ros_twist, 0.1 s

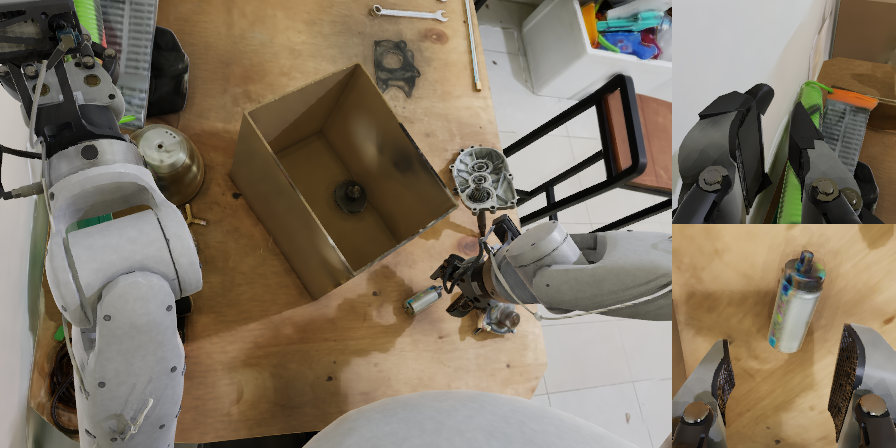R 284 -241 78, 10 7 -99, -79 -60 -12, 52. L 487 304 419, 95 31 0, 31 -95 0, 8. Camera 151 192 848, 29 -30 -91, -9 -96 28

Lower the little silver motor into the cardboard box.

right_twist: {linear: {x: -0.001, y: 0.001, z: -0.009}, angular: {x: 0.00, y: 0.00, z: 0.00}}
right_gripper: {position: 0.053}
left_twist: {linear: {x: 0.000, y: 0.000, z: 0.000}, angular: {x: 0.00, y: 0.00, z: 0.00}}
left_gripper: {position: 0.007}
